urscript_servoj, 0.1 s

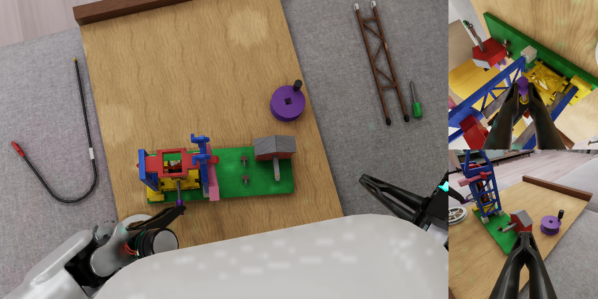R joints -35 -82 92 -22 56 -10 -40, 207 -185 155, 72 65 -25, 67 -74 0, 0. L joints -35 54 -68 -16 73 -14 -11, 228 75 90, 40 -68 -61, 10 70 -71, 9. Camera 163 17 781, 19 -4 -98, -20 -98 0
servoj([-0.6184, -1.4351, 1.6009, -0.3841, 0.9764, -0.1730, -0.6957]) # right
rq_move(255) # right
servoj([-0.6146, 0.9480, -1.1954, -0.2805, 1.2750, -0.2512, -0.1837]) # left
rq_move(194) # left

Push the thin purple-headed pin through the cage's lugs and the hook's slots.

servoj([-0.6204, 0.9431, -1.1937, -0.2710, 1.2731, -0.2503, -0.1890]) # left
rq_move(255) # left
